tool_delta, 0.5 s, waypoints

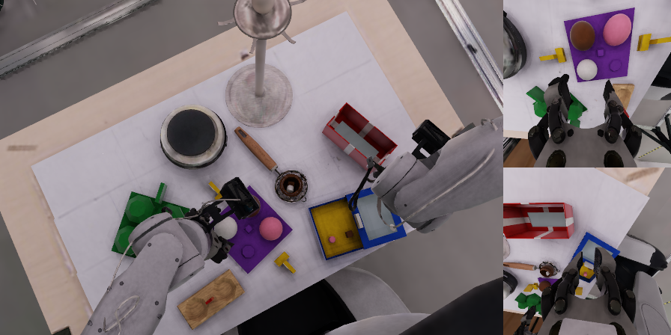R 270 919 128, 17 97 18, 74 0 -67, 20. L -66 953 46, 24 95 18, 59 0 -80, 59. Camera 1024, 0 98 18, 100 0 0

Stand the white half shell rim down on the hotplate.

R500500500500500500499 L498499527500500500501
